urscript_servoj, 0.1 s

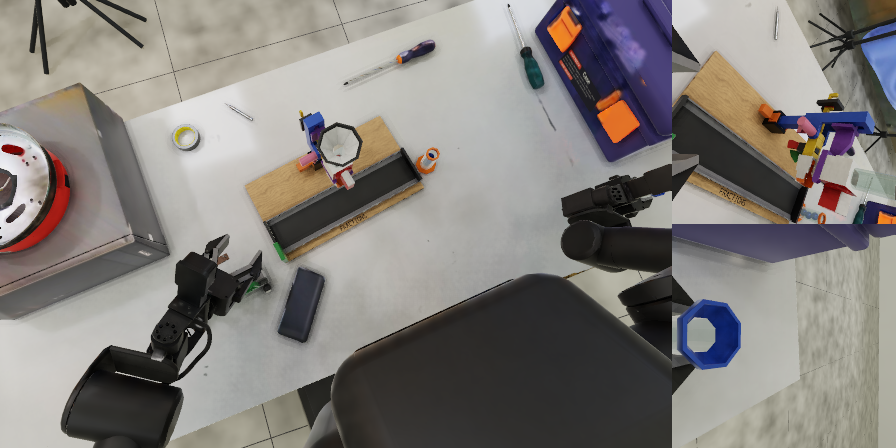R joints 4 -63 62 -82 -115 -69 -66, 127 -673 59, -10 -88 -46, -99 10 2, 28. L joints 42 52 6 -142 28 31 -13, 300 179 198, 57 -57 -59, -72 -69 -4, 60. Camera 158 49 893, 18 -7 -98, -36 -93 0
servoj([0.0704, -1.1017, 1.0813, -1.4365, -2.0077, -1.2128, -1.1535]) # right
rq_move(189) # right
servoj([0.7380, 0.9036, 0.1120, -2.4740, 0.4823, 0.5401, -0.2257]) # left
rq_move(112) # left

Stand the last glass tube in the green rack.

servoj([0.0566, -1.1333, 1.2656, -1.5587, -1.6393, -1.2539, -1.3682]) # right
rq_move(255) # right
servoj([0.5709, 1.0457, -0.0848, -2.5508, 0.4317, 0.6446, -0.3071]) # left
rq_move(111) # left
